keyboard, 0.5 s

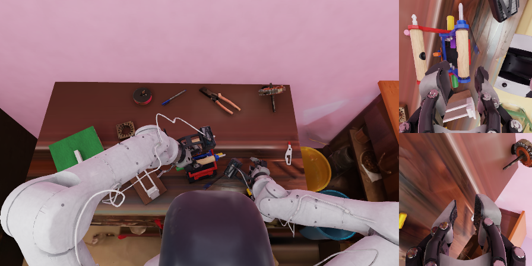R 224 992 363, -2 67 74, 42 -67 61, 24. L 2 879 336, 50 85 18, 29 3 -96, 34. Camera 1111, 1 90 45, 100 -1 0

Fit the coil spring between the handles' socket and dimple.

R> d20 f29 s36 k13 e13 j7
